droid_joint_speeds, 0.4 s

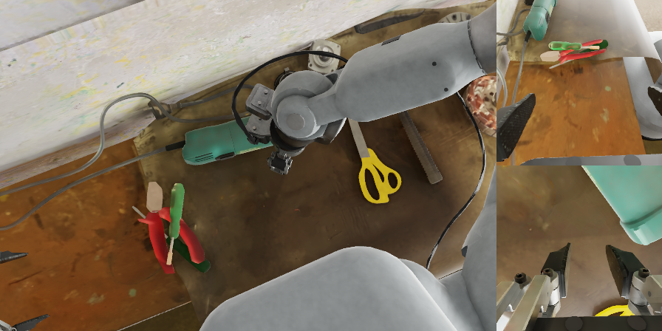R joints 23 47 -95 111 119 -42 36, 321 -138 79, -3 2 -100, 66 -75 -4, 37. L joints 122 1 -49 -91 -45 -32 62, 266 321 191, 0 -78 -63, -100 0 0, 100. Camera 96 29 1292, 19 -8 -98, -39 -92 0

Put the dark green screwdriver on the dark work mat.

[0.28, 0.61, -0.31, -0.17, -0.32, 0.00, -0.57, 0.63, 0.00, 0.00, 0.00, 0.00, 0.00, 0.00, 0.00, 0.00]
